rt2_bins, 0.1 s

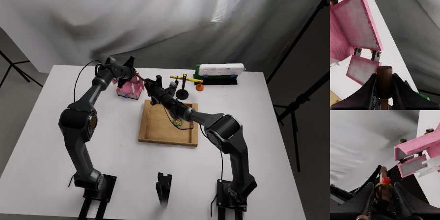R 454 106 212, 75 65 -11, -31 19 -93, 23. L 519 187 210, 65 -26 -71, 58 -44 69, 17. Camera -119 -6 930, 51 2 -86, 5 -100 0

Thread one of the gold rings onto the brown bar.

0 131 132 127 128 128 128 255 128 128 128 128 128 128 255
